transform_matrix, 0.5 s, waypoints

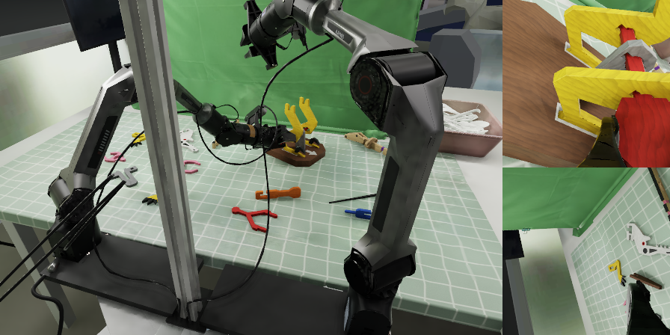R 360 30 364, 60 60 -53, -28 -46 -84, 23. L 479 -53 78, 69 -64 -33, -32 -68 66, 44. Camera -390 -207 531, 81 25 -54, 29 -96 0
right matrix: 0.748 -0.283 0.601 0.360 -0.655 -0.461 0.599 0.030 0.108 -0.841 -0.530 0.364; gripper: 0.023
left matrix: 0.653 -0.315 0.688 0.479 0.352 -0.679 -0.645 -0.053 0.670 0.663 -0.333 0.078; gripper: 0.044

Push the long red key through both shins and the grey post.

right matrix: 0.748 -0.282 0.601 0.361 -0.655 -0.461 0.599 0.031 0.108 -0.841 -0.530 0.364
left matrix: 0.662 -0.315 0.680 0.478 0.366 -0.656 -0.661 -0.052 0.654 0.686 -0.319 0.077; gripper: 0.000
